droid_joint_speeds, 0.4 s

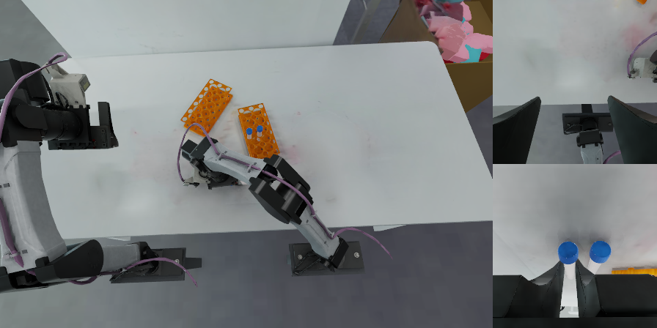R joints 53 132 102 -70 5 -37, 253 -5 19, -3 -18 -98, 100 0 -3, 13. L joints 10 86 111 -87 4 11, 280 326 314, 48 1 -88, -2 -100 -2, 87. Camera -5 -40 852, 36 0 -93, -4 -100 -2

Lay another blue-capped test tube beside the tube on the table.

[0.01, 0.00, 0.00, 0.00, 0.01, 0.00, 0.69, 0.00, 0.00, 0.00, 0.00, 0.00, 0.00, 0.00]
